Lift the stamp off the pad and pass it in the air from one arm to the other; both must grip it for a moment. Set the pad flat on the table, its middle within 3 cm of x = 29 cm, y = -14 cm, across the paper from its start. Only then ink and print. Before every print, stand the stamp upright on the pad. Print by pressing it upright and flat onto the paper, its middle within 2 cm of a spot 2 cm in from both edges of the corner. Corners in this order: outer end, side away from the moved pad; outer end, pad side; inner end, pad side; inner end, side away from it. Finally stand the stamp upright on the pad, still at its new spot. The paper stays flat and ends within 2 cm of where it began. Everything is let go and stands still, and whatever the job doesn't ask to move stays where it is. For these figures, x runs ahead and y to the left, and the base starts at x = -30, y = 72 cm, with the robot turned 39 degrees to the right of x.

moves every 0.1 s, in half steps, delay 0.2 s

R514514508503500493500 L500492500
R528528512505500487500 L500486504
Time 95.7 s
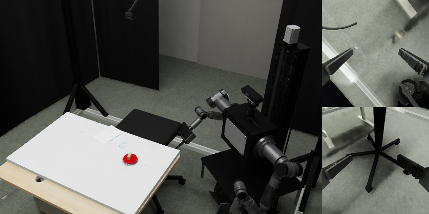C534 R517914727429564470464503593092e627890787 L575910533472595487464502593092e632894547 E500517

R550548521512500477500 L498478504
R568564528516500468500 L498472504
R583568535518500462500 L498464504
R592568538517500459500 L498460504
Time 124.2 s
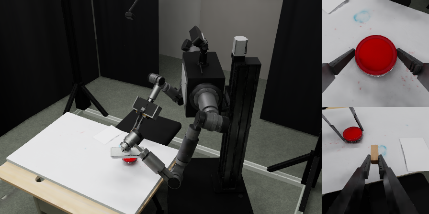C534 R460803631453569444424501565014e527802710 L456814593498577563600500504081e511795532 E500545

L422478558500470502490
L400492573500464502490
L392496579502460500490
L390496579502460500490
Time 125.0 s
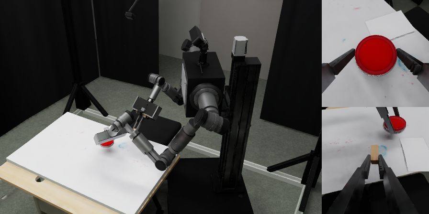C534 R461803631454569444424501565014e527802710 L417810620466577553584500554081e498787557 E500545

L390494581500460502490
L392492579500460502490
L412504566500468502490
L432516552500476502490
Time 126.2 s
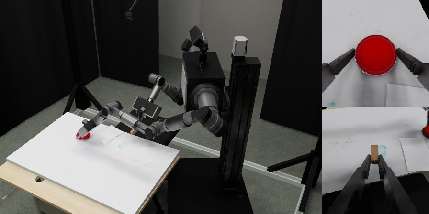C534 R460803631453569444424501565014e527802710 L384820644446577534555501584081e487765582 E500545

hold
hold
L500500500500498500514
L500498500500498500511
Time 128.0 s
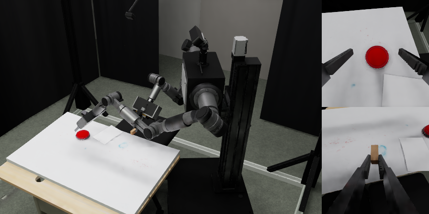C534 R460803631453569444424501565014e526802710 L387802639446577534555501584092e487767577 E500545

R420500516500496500500 L573502390496502494500
R393500521500494500500 L575496390496502494500
R379500525500494500500 L575496390496502494500
R377500527 L573494390496502494500
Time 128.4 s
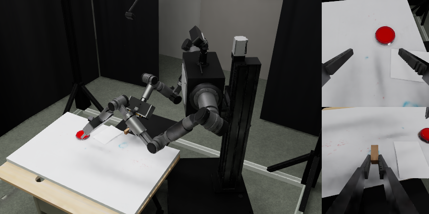C534 R448804633455569443422501563014e519800711 L400800620449579533556502583092e491778567 E500545

R375500527498496500500 L573494390496502496500
R375500525498494502500 L575494390496502496500
R375500527500494500500 L573494392496502494500
R377498525500494500500 L571492396
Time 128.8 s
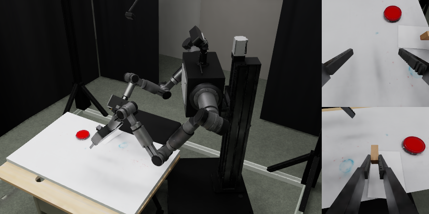C534 R422805638457568441420501559014e503792715 L416798597452582532557501582092e496786555 E500545

R381496525 L554494419498500496500
R385498523500496500500 L540498441
R414506516 L519498471
R440512512498498500500 L504498490
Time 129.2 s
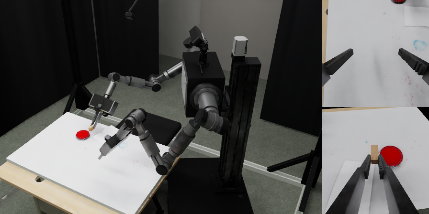C534 R394806644461569439417501555014e487779718 L430796577455584531558501581092e500790545 E500545

R468530507 L500500500
R488542502
R496532500
R500518500
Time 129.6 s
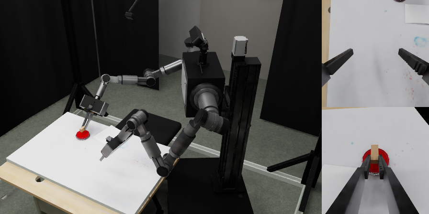C534 R386810645461568438416501554014e481771718 L430796575455584531557501582092e501790544 E500545

R500512500
R500512500
R500514500
R502518500e508506488
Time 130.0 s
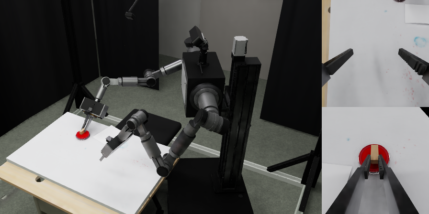C534 R385815646461568438416501555014e482772718 L430796575455584531557501582092e501790544 E500545

R502512500e508504490
R502506500
R502504502
R502504502
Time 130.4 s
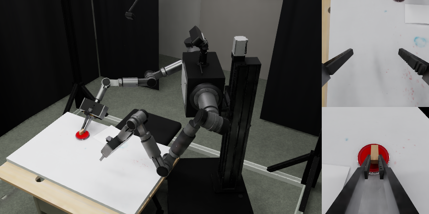C534 R385815646460567438417501555014e482772717 L430796575455584531558501582092e501790544 E500545

R502504500
R504504500
R504504502
R502504502
R502504500
R502504500
R502504500
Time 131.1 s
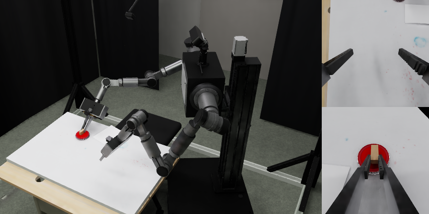C534 R385815646459567438417501555014e483772717 L430796575455584531558501582092e501790544 E500545

hold
R502496502
R502488502
R502478500
R502468500
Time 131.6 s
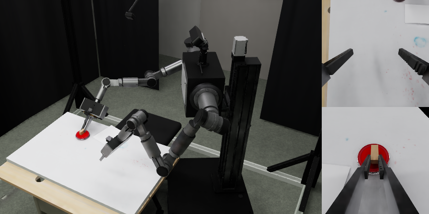C534 R385815646460568438416501555014e482772717 L430796575455584531558501582092e501790544 E500545

R512470496
R520476493500502500500
R555490479500506500500
R585500466500508500500
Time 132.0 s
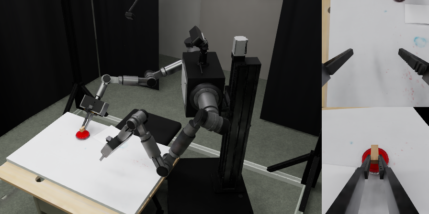C534 R387810646460568438417502555014e484773716 L430796575455584531558501582092e501790544 E500545

R609508457502510500500e587574460
R617504453502512500500e597568455
R601510459500510500500
R579514470500506500500
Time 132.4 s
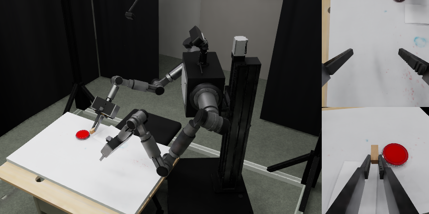C534 R405809639456568442421501561014e496785712 L430796575455584531558501582092e501790544 E500545

R546530483
R520542491
R506538496
R502530500
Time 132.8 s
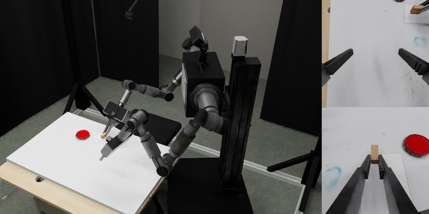C534 R419814633453568443423501564014e509793707 L430796575455584531558501582092e501790544 E500545

R502524502
R502520502
R502510500
R502504500
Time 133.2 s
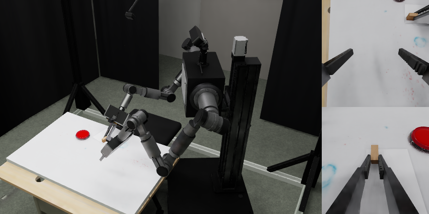C534 R419818633453567443423501564014e512795708 L430796575455584531558501582092e501790544 E500545

hold
R502504502
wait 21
R498494500
R496486500
R496476502
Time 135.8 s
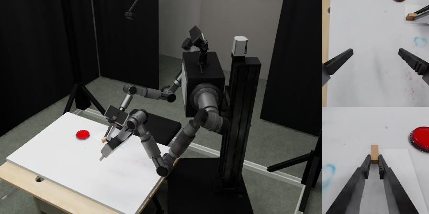C534 R419819633453567443423501564014e512795708 L430796575455584531558501582092e501790544 E500545

R498468500
R496460500
R496454502
R472470511
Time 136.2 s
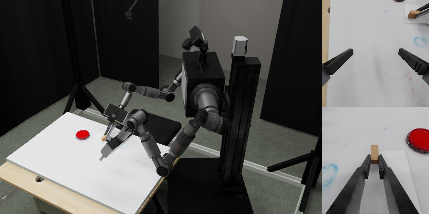C534 R419814634454569444423501564014e509793708 L430796575455584531558501582092e501790544 E500545

R449486519500496500500
R417494532500490500500
R389498545500488500500
R383498547498490500500
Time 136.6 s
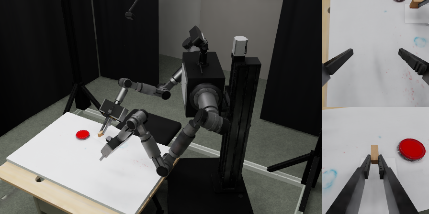C534 R411810636456569442421501562014e502788709 L430796575455584531558501582092e501790544 E500545

R389498543498490500500
R425506530500494500500
R458512517
R482520506
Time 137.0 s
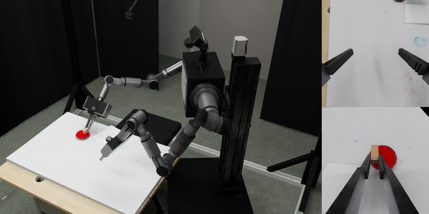C534 R386810646460568439417501556014e485774715 L430796575455584531558501582092e501790544 E500545

R496524502
R500522500
R502518502
R502510500
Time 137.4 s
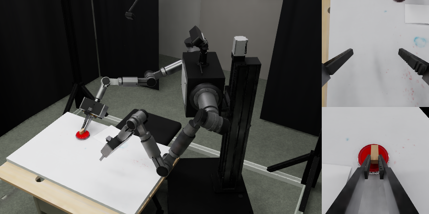C534 R385814646460568439417501555014e482771716 L430796575455584531558501582092e501790544 E500545

R500504500
hold
R502504502
R502504500
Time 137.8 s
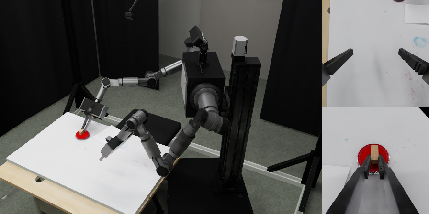C534 R385815646460567438417501556014e483772716 L430796575455584531558501582092e501790544 E500545

R502504500
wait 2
R502494500
R502486502
R502478502
R500468500
R510470498
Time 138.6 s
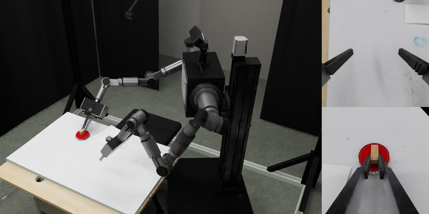C534 R386815646461568438417502555014e483772716 L430796575455584531558501582092e501790544 E500545

R520474497500502500500
R556490493500508500500
R588504490500514500500
R590516488500512500500
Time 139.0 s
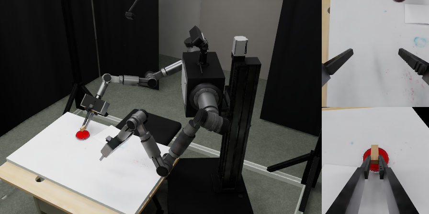C534 R389808646459568439418501557014e485774716 L430796575455584531558501582092e501790544 E500545

R576516490500510500500e573556476
R546530493500506500500e553536481
R522544495
R508538498
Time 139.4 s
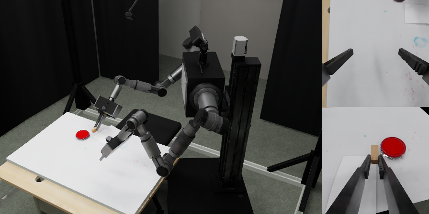C534 R405811644454568443423501563014e499788713 L430796575455584531558501582092e501790544 E500545

R504530500
R502524500
R502520502
R502510500
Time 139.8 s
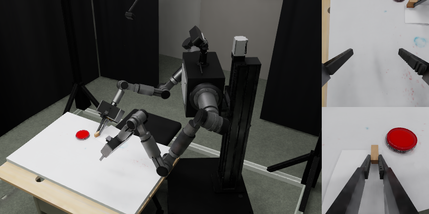C534 R407818643453567443423501564014e504791712 L430796575455584531558501582092e501790544 E500545

R502504500
hold
R500504502
R500504502
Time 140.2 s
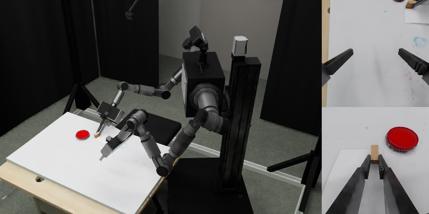C534 R407819643453567442423501564014e504792712 L430796575455584531558501582092e501790544 E500545

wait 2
R500494500
R496486498
R498476500
R500468500
R496460500
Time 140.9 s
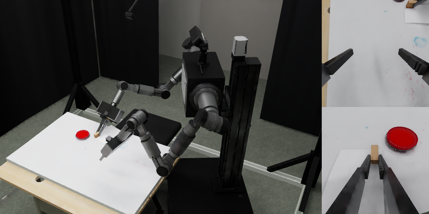C534 R407818644454568443423501564014e503791712 L430796575455584531558501582092e501790544 E500545

R494454502
R470468503500496500500
R448486507500492500500
R418494512500488500500
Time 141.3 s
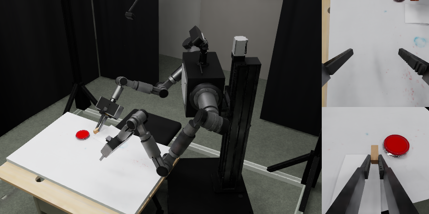C534 R405811644454568443423501563014e499787712 L430796575455584531558501582092e501790544 E500545

R398498515500486500500
R422504512500490500500
R456514505500494500500
R480522501
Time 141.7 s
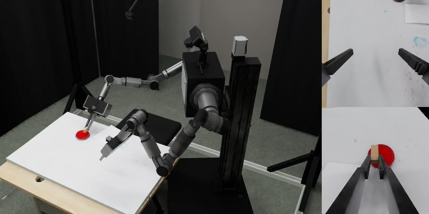C534 R387810646460568439417501556014e485775715 L430796575455584531558501582092e501790544 E500545

R494522502
R502522500
R502520500
R502510502
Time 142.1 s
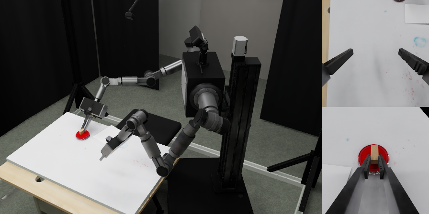C534 R385814646461568438416501554014e482770715 L430796575455584531558501582092e501790544 E500545

R500502500
hold
hold
hold
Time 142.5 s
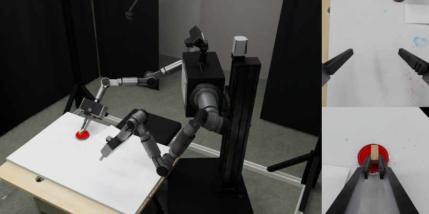C534 R384815646460567438416501555014e482771715 L430796575455584531558501582092e501790544 E500545

R502504502
R502504502
hold
R502494500
R502486500
R502476502
R500468500
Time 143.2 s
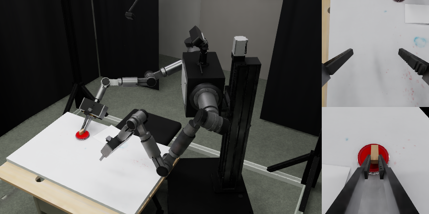C534 R385815646461568438416501554014e482771715 L430796575455584531558501582092e501790544 E500545

R506470504
R514476506500502500500
R542488519500504500500
R567500530500506500500
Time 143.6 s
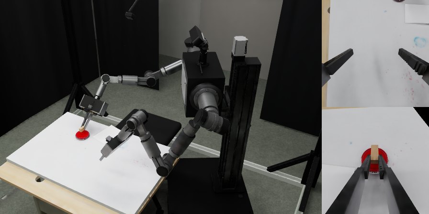C534 R386808647460568438416501555014e484774716 L430796575455584531558501582092e501790544 E500545

R591508539500508500500
R605508545500510500500e590584505
R609510545500510498500e590574505
R603506543500510498500
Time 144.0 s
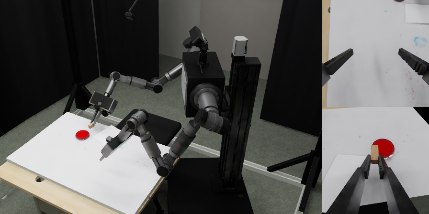C534 R404808654457568441420500559014e497787717 L430796575455584531557501582092e501790544 E500545

R581512534500506500500
R559518526500504500500
R534530515
R514540506
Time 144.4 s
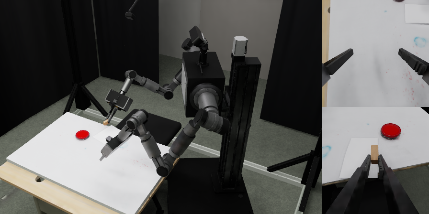C534 R420810661454568443423501564014e510797719 L430796575455584531558501582092e501790544 E500545

R506536504
R502528500
R500522500
R502520500
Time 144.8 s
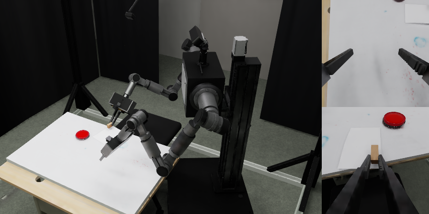C534 R423816663453568443423501564014e517801721 L430796575455584531558501582092e501790544 E500545

R502512500
R502504500
hold
hold
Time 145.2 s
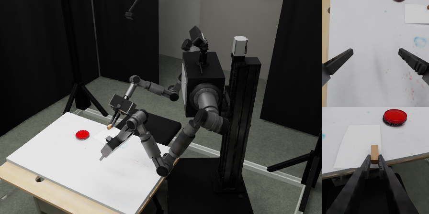C534 R423819662453567443423501564014e518801721 L430796575455584531558501582092e501790544 E500545

R498494500
R496486498
R498476498
R500468500
R498460500
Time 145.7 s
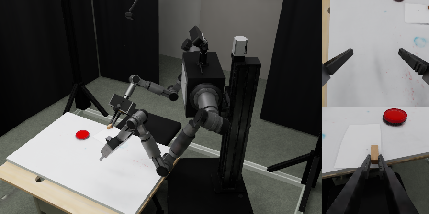C534 R423818663454568444423501564014e517801721 L430796575455584531558501582092e501790544 E500545

R496456500
R478468491
R462484485500498500500
R435494472500494500500
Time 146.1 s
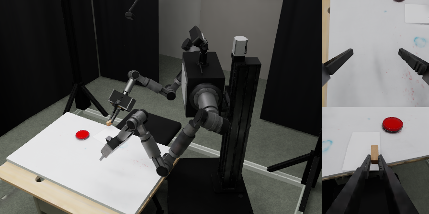C534 R422811663454568444423501564014e512798720 L430796575455584531558501582092e501790544 E500545

R411498464500492500500
R397496457500490502500
R391496453500490502500
R399496457500492500500
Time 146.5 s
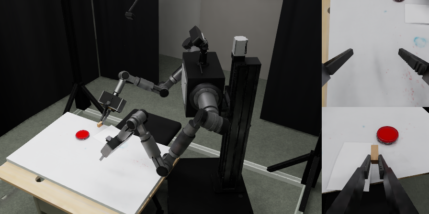C534 R407810657457569442420501561014e500790718 L430796575455584531558501582092e501790544 E500545

R411494462500492500500
R441504474
R466512487
R488522494
